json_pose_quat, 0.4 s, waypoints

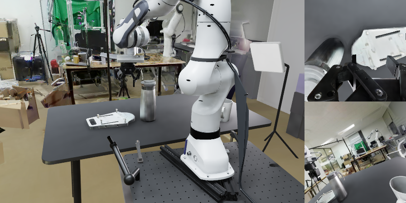R 468 239 233, 3 1 -100, 7 100 1, 61. Camera -774 403 587, 91 -22 -34, -23 -97 2
{"arm": {"position": [0.468, 0.239, 0.233], "rotation": [0.012, 0.037, 0.999, 0.005], "gripper": 0.061}}

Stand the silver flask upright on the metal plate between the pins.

{"arm": {"position": [0.523, 0.151, 0.288], "rotation": [0.000, 0.191, 0.982, 0.003], "gripper": 0.062}}
